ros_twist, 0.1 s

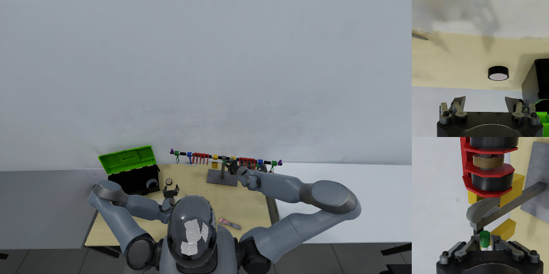R 520 -154 303, 74 38 -55, -63 10 -77, 18. L 476 232 86, 87 11 -49, -13 99 1, 68. Camera -111 -51 1242, 68 2 -74, 0 -100 -3

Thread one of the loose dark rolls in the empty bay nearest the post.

right_twist: {linear: {x: 0.000, y: 0.000, z: 0.000}, angular: {x: 0.00, y: 0.00, z: 0.00}}
right_gripper: {position: 0.000}
left_twist: {linear: {x: 0.017, y: 0.033, z: -0.054}, angular: {x: 0.01, y: 0.03, z: 0.17}}
left_gripper: {position: 0.069}
